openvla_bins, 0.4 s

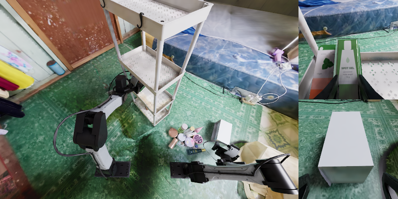R 566 353 725, 47 -42 77, 86 43 -29, 98. L -50 -123 709, 70 -41 58, 67 65 -35, 27. Camera 927, -1 -53 -85

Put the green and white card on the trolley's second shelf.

128 128 128 128 128 128 254 125 130 154 99 107 128 0
